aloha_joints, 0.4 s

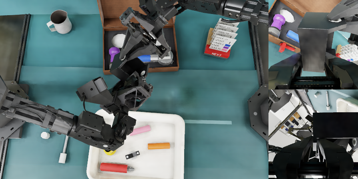R joints -32 15 6 69 62 29, 112 30 222, -53 71 -47, -30 -67 -67, 6. L joints -15 24 6 65 83 -165, 76 17 164, 90 -15 -42, 18 -74 64, 29. Camera -159 -11 792, 30 3 -95, 2 -100 -2
[-0.257, 0.419, 0.106, 1.140, 1.449, -2.879, 0.41, -0.559, 0.268, 0.099, 1.205, 1.078, 0.512, 0.08]

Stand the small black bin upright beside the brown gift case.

[-0.259, 0.419, 0.105, 1.141, 1.450, -2.883, 0.75, -0.560, 0.270, 0.098, 1.206, 1.079, 0.509, 0.00]
